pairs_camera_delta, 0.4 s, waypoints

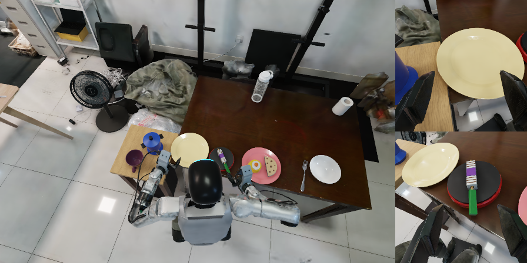R 187 209 1084, -40 -49 77, 91 -18 37, 66. L -132 131 1129, 44 -54 71, 88 40 -24, 79. Camera 1163, 0 -49 -87

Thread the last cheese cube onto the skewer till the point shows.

done
